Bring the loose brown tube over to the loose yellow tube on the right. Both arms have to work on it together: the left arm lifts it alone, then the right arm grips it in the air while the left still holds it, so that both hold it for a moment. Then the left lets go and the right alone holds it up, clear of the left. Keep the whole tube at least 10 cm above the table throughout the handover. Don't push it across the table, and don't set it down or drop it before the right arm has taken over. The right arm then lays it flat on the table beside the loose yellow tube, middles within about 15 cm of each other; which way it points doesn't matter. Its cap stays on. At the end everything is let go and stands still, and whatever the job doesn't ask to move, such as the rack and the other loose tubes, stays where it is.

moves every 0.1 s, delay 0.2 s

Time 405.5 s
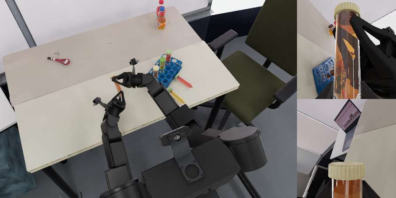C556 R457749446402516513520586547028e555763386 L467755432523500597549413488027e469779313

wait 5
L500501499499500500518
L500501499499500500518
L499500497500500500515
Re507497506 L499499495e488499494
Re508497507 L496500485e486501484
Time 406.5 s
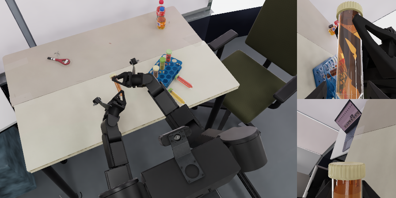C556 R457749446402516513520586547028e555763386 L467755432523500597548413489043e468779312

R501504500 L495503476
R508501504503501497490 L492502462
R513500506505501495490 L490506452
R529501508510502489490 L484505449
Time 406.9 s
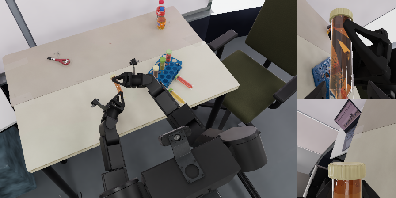C556 R457749446402516513521586547028e558763387 L466753427524499597549414487043e464779307

R539503507513503484490 L485501453
R549501502517503481490 L490499465
R553505497519503479490 L493500475
R554509490519502478490 L496502487
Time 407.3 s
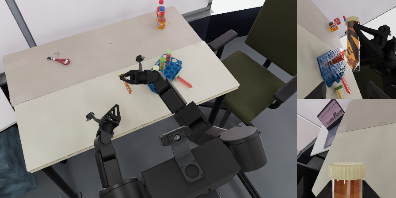C556 R469749450407531520537573558028e566762390 L462754410523499597549413488043e464781293

R554510486519502478490 L498502493
R551512483519502479490 L498503496
R550516481519501479490 L498503496
R542520482516501480490 L498503496
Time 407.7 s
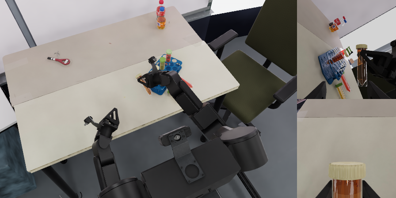C556 R492753450423552537560539570028e585762390 L461754407523499597549414488043e464781288

R536520484513501482490 L498503496
R522516487509499489490 L499503497
R514514489505499493490 L499502498
R506510493502499496490
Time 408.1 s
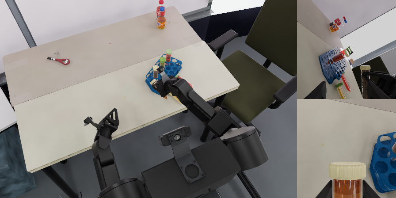C556 R509759446440560553569506572028e600761387 L460754406523499597549414488043e465781288

R500506494
R499504496
R499504496
R499505496
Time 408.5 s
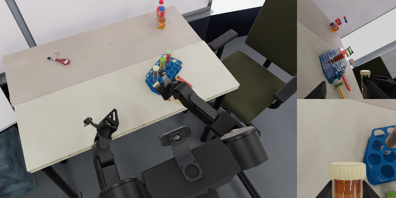C556 R511761445443561555569500572028e604760386 L460754406523499597549413488043e465781287

R499504496
R500504497
R500503497
R500502498
hold
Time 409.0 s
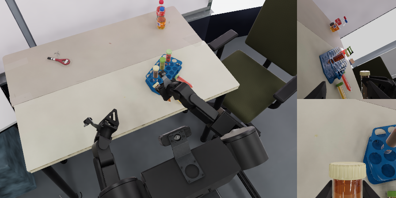C556 R511762444443561554569500573028e605760386 L460755406523500597549413488043e465781287

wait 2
R497509501498498497490
R495518503496497494490
R491535507492494489490
R488547512489492485490
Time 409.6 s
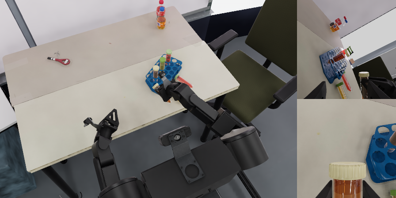C556 R511765443443563552567500574028e604760387 L460755406523500597549413488043e465781287

R489550515488491483490
R489552513488491484490
R492546510491494488490
R495540507493497491490
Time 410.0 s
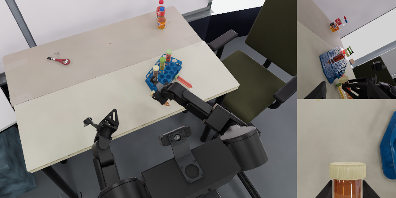C556 R508782445452580535556499583028e600757392 L460755406523500597549413488043e465781287

R496528504496499495490
R495519504
R495509504
R496506502
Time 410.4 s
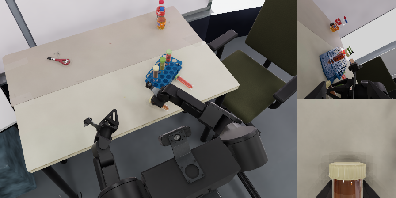C556 R507797446459588526553500585028e595756395 L460755406523500597549413488043e465781287

R497506502
R497505502
R497505501
R497505501
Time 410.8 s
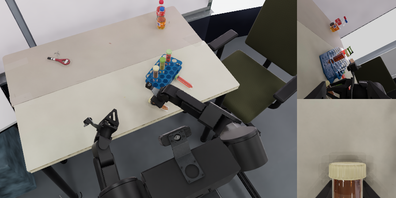C556 R506798446458587526553500585028e595756395 L460755406523500597549413488043e465781287

R497505501
R497505501
R498505501
R498505501
R498505501
R498505500
R498505500
R498505500
R498505500
R498502500499500499514
R499499500499500499514
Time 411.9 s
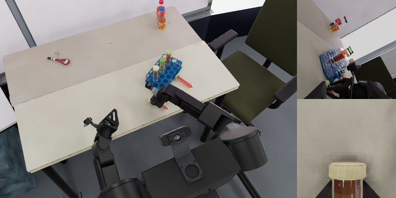C556 R506798447459587526553500585028e594756395 L460755406523500597549413488043e465781287

R499496500500500500512
R498491501
R502478499503500504500
R504464498505500508500
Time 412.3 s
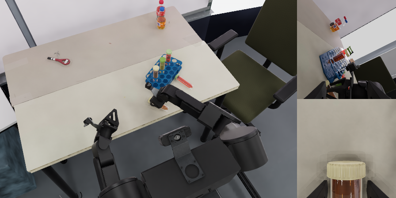C556 R506798446460588525553500585040e595756395 L460755406523500597549413488043e465781287

R508448497509500515500
R514446496511501518500
R513457494509500514500
R507466495507500510500
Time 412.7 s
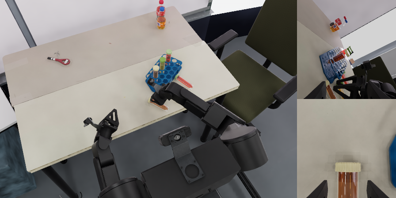C556 R507785446448579532552500585040e600755394 L460755406523500597549413488043e465781287

R502480498504500506500
R503490499501500503500
R504497501
R504497502
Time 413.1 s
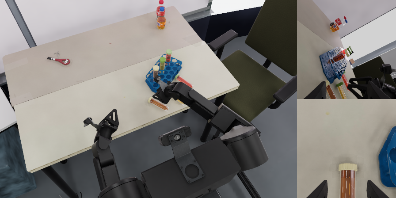C556 R509775444439570537552499586040e606756390 L460755406523500597549413488043e465781287

R504498502
R504497502
R503498501
hold
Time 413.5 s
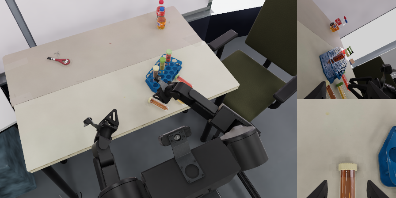C556 R509775444439570537552500585040e607756390 L460755406523500597549413488043e465781287

hold
hold
hold
hold
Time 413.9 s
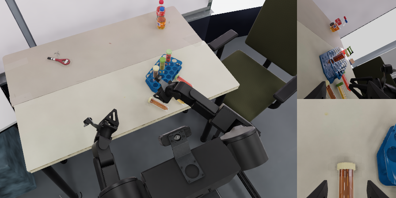C556 R510774444439570538552500585040e607756390 L460755406523500597549413488043e465781287

hold
hold
hold
hold
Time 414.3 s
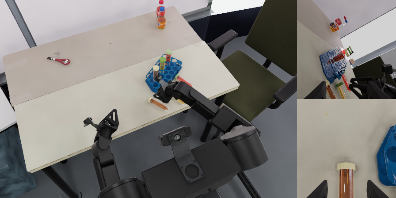C556 R510774444439570538552500585040e607756390 L460755406523500597549413488043e465781287

hold
hold
hold
hold
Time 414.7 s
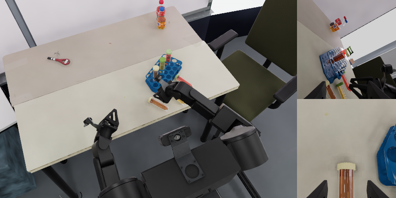C556 R510774444439570538552500585040e607756390 L460755406523500597549413488043e465781287

hold
hold
hold
hold
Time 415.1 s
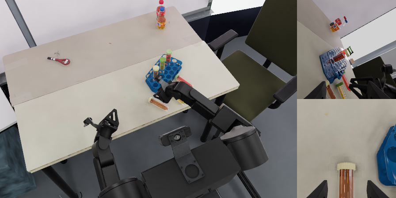C556 R510774444439570538552500585040e607756390 L460755406523500597549413488043e465781287

done
